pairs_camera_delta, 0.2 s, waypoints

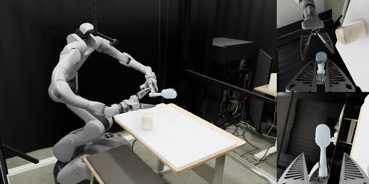R 100 36 1803, 90 -29 34, 23 95 19, 118. L 111 16 1867, 3 41 -91, 38 84 39, 28. Camera 880, 0 -94 -34

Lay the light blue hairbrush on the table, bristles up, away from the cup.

R: position x=-27 y=+13 z=-6 rotation rx=-4.5 ry=+1.3 rz=+0.7 grip=+1 | L: position x=+2 y=-2 z=+16 rotation rx=+2.3 ry=+0.5 rz=-1.2 grip=-28
